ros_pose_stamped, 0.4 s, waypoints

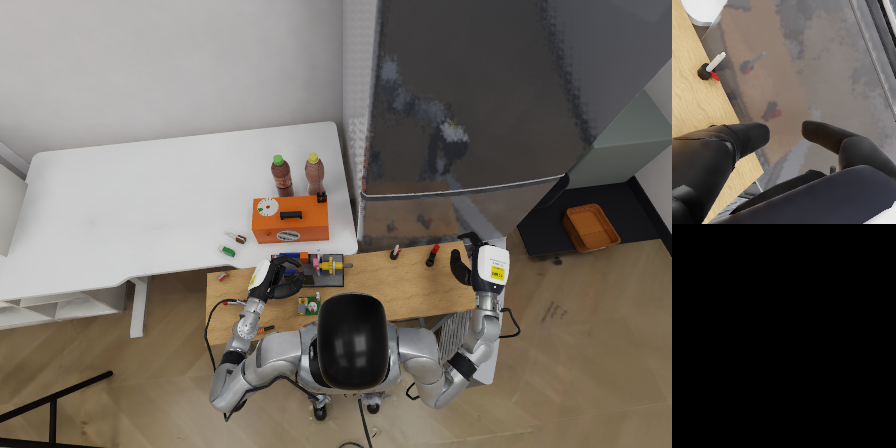R 283 -313 222, 77 39 -51, 64 -35 69, 29, tips -19 102 187, -19 143 196, -18 101 111, -38 101 107, -57 105 101. L 270 125 103, 30 -93 -19, 95 29 10, 16, tips 9 104 188, 12 136 192, 12 102 112, 31 108 109, 50 113 101. Camera -112 24 1120, 46 -1 -89, -3 -100 -1
right_pose: {position: {x: 0.2834, y: -0.3128, z: 0.2218}, orientation: {x: 0.666, y: 0.560, z: 0.480, w: 0.114}}
right_gripper: {position: 0.0286}
right_thumb: {thumb_x: -0.0190, thumb_y: 0.1015, thumb_z: 0.1872}
right_index: {index_x: -0.0190, index_y: 0.1430, index_z: 0.1961}
right_middle: {middle_x: -0.0184, middle_y: 0.1005, middle_z: 0.1112}
right_ring: {ring_x: -0.0375, ring_y: 0.1013, ring_z: 0.1071}
right_little: {little_x: -0.0568, little_y: 0.1055, little_z: 0.1014}
left_pose: {position: {x: 0.2698, y: 0.1252, z: 0.1034}, orientation: {x: 0.486, y: 0.600, z: -0.348, w: 0.532}}
left_gripper: {position: 0.0159}
left_thumb: {thumb_x: 0.0095, thumb_y: 0.1044, thumb_z: 0.1875}
left_index: {index_x: 0.0115, index_y: 0.1363, index_z: 0.1920}
left_middle: {middle_x: 0.0123, middle_y: 0.1020, middle_z: 0.1121}
left_ring: {ring_x: 0.0314, ring_y: 0.1080, ring_z: 0.1092}
left_little: {little_x: 0.0496, little_y: 0.1131, little_z: 0.1010}

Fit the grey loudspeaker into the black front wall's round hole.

right_pose: {position: {x: 0.2832, y: -0.3128, z: 0.2213}, orientation: {x: 0.666, y: 0.560, z: 0.480, w: 0.113}}
right_gripper: {position: 0.0354}
right_thumb: {thumb_x: -0.0190, thumb_y: 0.1026, thumb_z: 0.1866}
right_index: {index_x: -0.0189, index_y: 0.1418, index_z: 0.1956}
right_ring: {ring_x: -0.0375, ring_y: 0.1012, ring_z: 0.1073}
left_pose: {position: {x: 0.2681, y: 0.1373, z: 0.1034}, orientation: {x: 0.410, y: 0.554, z: -0.425, w: 0.586}}
left_gripper: {position: 0.0000}
left_thumb: {thumb_x: 0.0095, thumb_y: 0.1040, thumb_z: 0.1877}
left_index: {index_x: 0.0115, index_y: 0.1361, index_z: 0.1918}
